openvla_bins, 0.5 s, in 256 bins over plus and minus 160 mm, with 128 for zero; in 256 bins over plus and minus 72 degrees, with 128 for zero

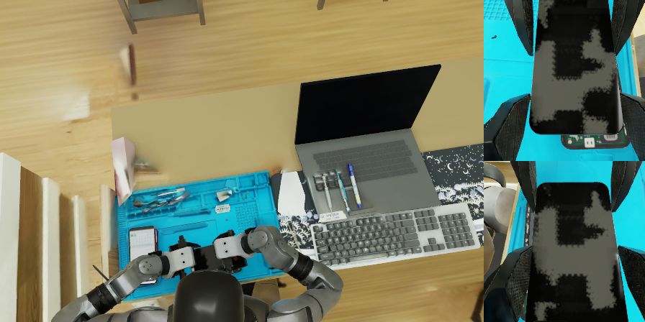R -63 256 1026, -73 38 57, -22 -92 33, 66. L -110 266 1022, 74 5 67, 24 91 -33, 66. Camera 1107, 0 -31 -95

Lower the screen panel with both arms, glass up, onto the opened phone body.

125 149 146 128 127 126 159 125 150 145 127 128 126 158
